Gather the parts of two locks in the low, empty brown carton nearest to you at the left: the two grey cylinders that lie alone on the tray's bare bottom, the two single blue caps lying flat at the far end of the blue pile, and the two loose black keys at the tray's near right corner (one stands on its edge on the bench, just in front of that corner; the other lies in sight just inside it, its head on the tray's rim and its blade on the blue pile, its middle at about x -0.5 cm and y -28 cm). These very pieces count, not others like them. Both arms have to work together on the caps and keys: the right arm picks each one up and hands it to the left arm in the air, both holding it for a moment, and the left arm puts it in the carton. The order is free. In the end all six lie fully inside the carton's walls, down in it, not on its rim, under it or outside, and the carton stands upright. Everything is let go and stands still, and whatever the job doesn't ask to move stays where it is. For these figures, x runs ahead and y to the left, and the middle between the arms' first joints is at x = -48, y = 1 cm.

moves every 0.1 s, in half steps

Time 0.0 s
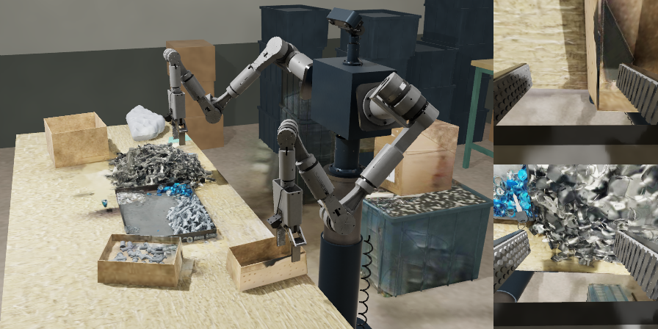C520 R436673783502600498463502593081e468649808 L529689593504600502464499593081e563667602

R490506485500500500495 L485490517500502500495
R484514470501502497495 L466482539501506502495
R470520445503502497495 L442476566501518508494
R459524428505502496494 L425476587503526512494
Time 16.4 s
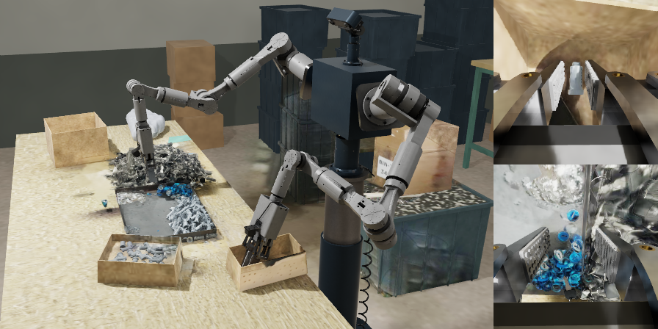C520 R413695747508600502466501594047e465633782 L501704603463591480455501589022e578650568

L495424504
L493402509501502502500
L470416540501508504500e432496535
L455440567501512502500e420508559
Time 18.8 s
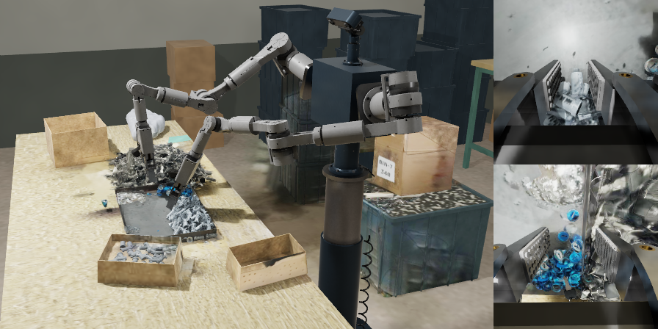C520 R413695747508600502466501594047e465633782 L436704709458590509519499598028e524621653

hold
hold
hold
L500502500498498501500
L499502503498494501500
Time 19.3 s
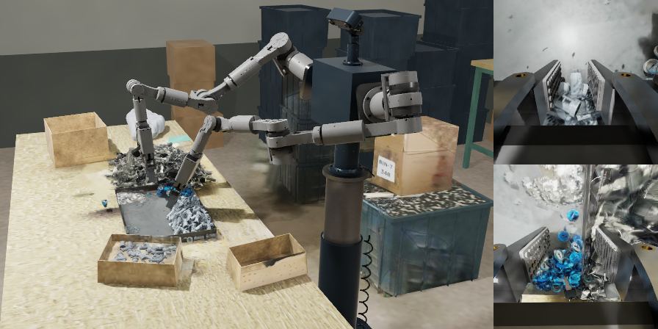C520 R413695747508600502466501594047e465633782 L436704710458590508518499598028e524620653

L499502503500494500500
L498502501498494501500
L499502503500494500500
L495500498
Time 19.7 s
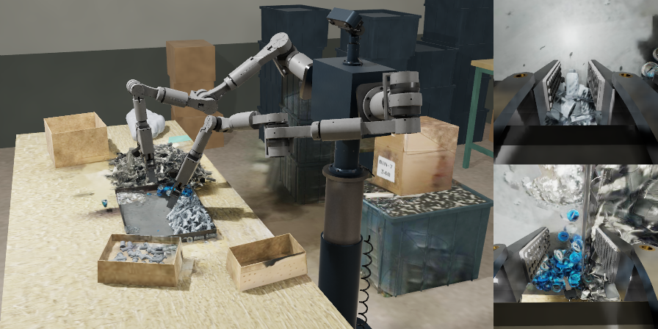C520 R413695747508600502466501594047e465633782 L436704711457590507515499599028e524616656

L497504499
L500506500
L499504498
L499504498
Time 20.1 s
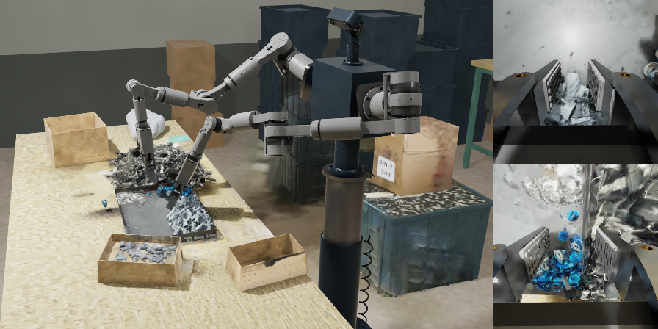C520 R413695747508600502466501594047e465633782 L436705711457590507515499599028e524615656

L500506500
L500506500
L499504498
L499504498
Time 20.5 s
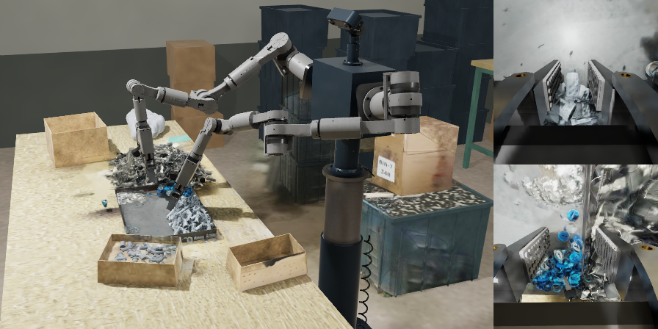C520 R413695747508600502466501594047e465633782 L436706711457590507515499599028e524614657

L500506500
L500506500
L499504498
L499504498
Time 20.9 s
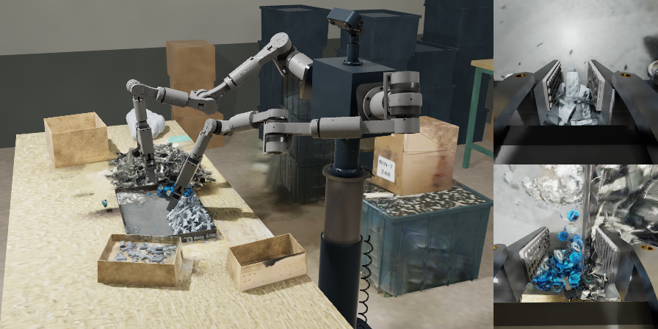C520 R413695747508600502466501594047e465633782 L436707711457590507515499599028e524614658

L499506498
L499506498
L500506500
L499504498
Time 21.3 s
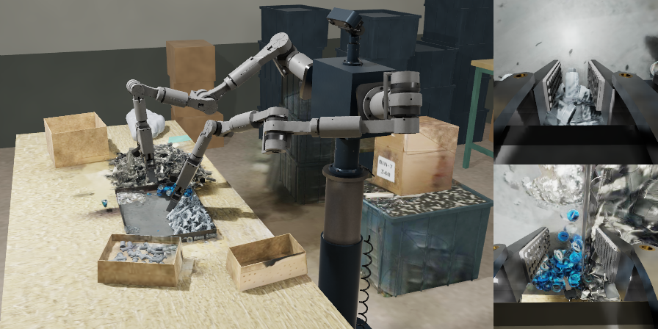C520 R413695747508600502466501594047e465633782 L435708711457590507515499599028e524613658

L499504498
L499506498
L497506499
L500500500
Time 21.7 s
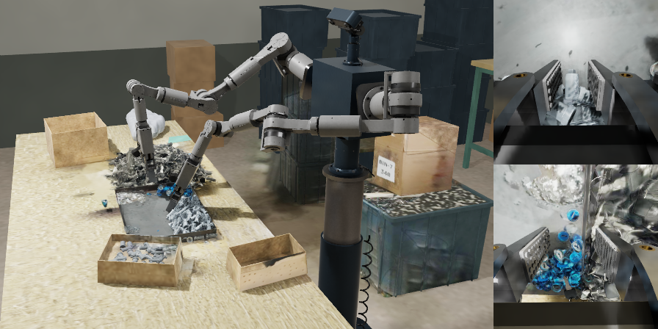C520 R413695747508600502466501594047e465633782 L435708711457590507515499599028e523612659

L500500500
L500500500
L501498497
hold
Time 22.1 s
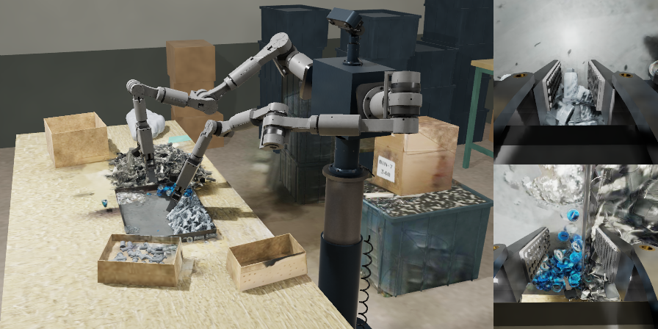C520 R413695747508600502466501594047e465633782 L436708711457590507515500599028e523611659

hold
Le499506492
Le499506492
hold
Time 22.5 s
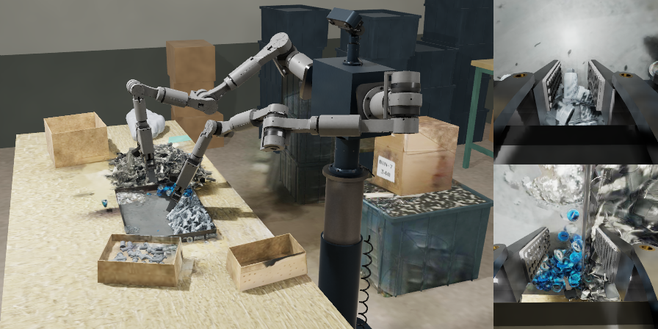C520 R413695747508600502466501594047e465633782 L435708711457590507515499599028e523611659

hold
hold
hold
R500500500500500500495 L500500500500502500495
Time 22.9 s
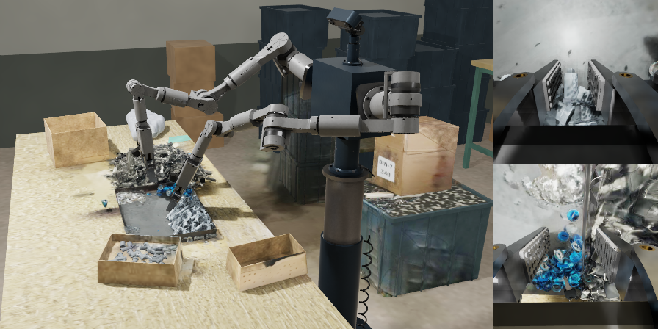C520 R413695747508600502466501594047e465633782 L435708711457590507515499599028e523611659

R500502500500500500495 L500500500500502500495
R500500500500500500494 L500498500500500500495
R500500500500500500494 L500500500500500500494
R500500500500500500495 L500500500500500500494
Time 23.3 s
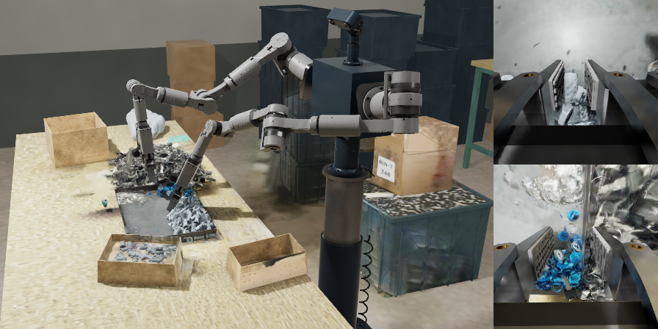C520 R413695747508600502466501594038e465633782 L435707711457590507515499599019e523611659

R500500500500500500494 L500500500500500500494
R499500498500500500494 L500500500500500500494
R500500500500500500495 L500500500500500500494
R500500500500500500495 L494492500500500500495
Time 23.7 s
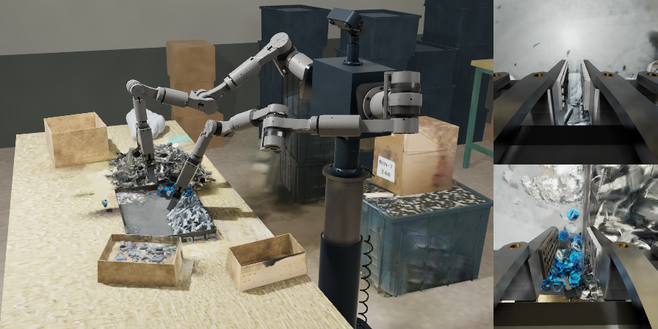C520 R414695747508600502466501594029e465633782 L435707711457590508515499599012e523611659

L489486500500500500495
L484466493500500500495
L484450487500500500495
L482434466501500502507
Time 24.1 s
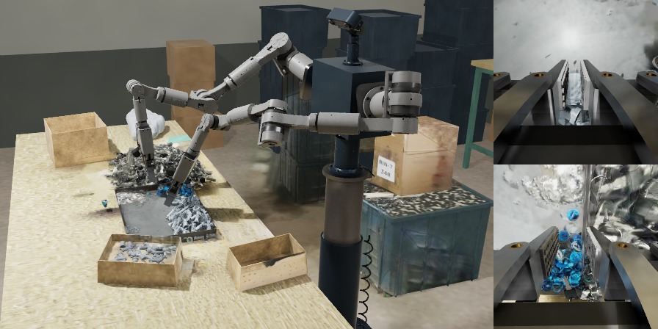C520 R414695747508600502466501594028e465633782 L433701709457590508516499599012e522606656

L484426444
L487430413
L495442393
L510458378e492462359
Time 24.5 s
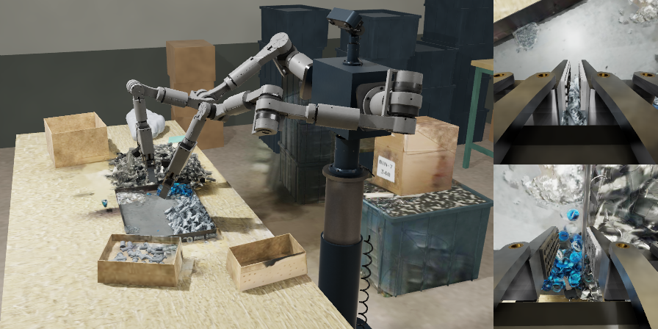C520 R414695747508600502466501594028e465633782 L432687691456590508516500599007e518592635

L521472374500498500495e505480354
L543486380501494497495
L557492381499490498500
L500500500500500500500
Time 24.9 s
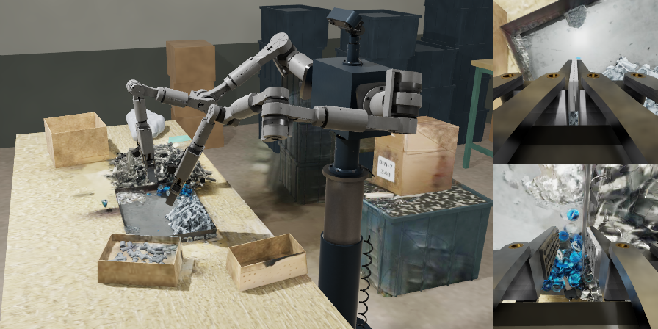C520 R414695747508600502466501594028e465633782 L439685669457590505512500599000e520588610

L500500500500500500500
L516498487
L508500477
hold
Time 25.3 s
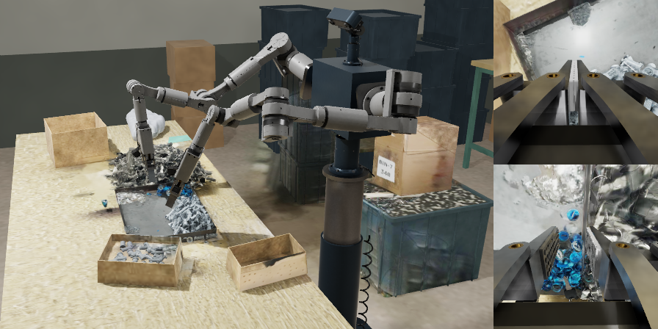C520 R414695747508600502466501594028e465633782 L440685668457590505511500599000e520588611

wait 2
L495506515501494502530
L491510531500490504530
L488518558498484507526
L482524576498478507508
